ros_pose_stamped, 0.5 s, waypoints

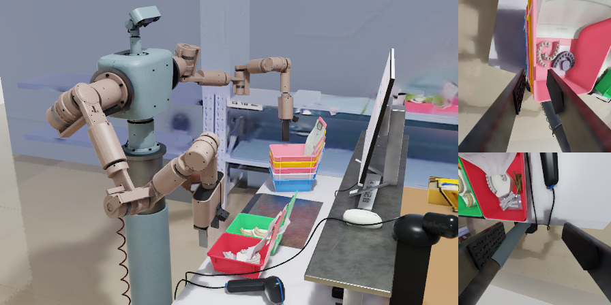R 429 -379 176, -10 21 -97, -1 -98 -21, 81. L 444 493 207, 9 -20 -98, 37 -90 22, 29. Camera 941 -1619 924, -32 88 -34, 94 34 0
right_pose: {position: {x: 0.4291, y: -0.3785, z: 0.1761}, orientation: {x: -0.993, y: 0.000, z: 0.048, w: 0.108}}
right_gripper: {position: 0.0811}
left_pose: {position: {x: 0.4444, y: 0.4932, z: 0.2066}, orientation: {x: 0.975, y: 0.192, z: 0.024, w: 0.109}}
left_gripper: {position: 0.0295}

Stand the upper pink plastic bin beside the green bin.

right_pose: {position: {x: 0.4291, y: -0.3783, z: 0.1760}, orientation: {x: -0.993, y: 0.000, z: 0.048, w: 0.108}}
right_gripper: {position: 0.0816}
left_pose: {position: {x: 0.4455, y: 0.4854, z: 0.1760}, orientation: {x: 0.974, y: 0.200, z: 0.022, w: 0.108}}
left_gripper: {position: 0.0296}
